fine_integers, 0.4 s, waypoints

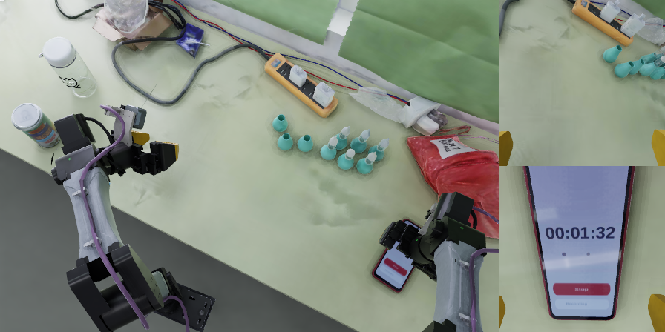R 286 -251 63, 2 2 -100, -25 -97 -3, 93. L 296 350 182, 73 -41 -55, -13 -87 48, 92. Camera 36 39 1049, 31 12 -94, 36 -93 0
28556,-25135,6259,-30928,3906,-271,9300,29621,34984,18158,23909,1138,10964,9187

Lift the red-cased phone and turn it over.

27884,-25171,5649,-31122,4037,242,9300,30143,33877,19579,23529,-248,12231,9298
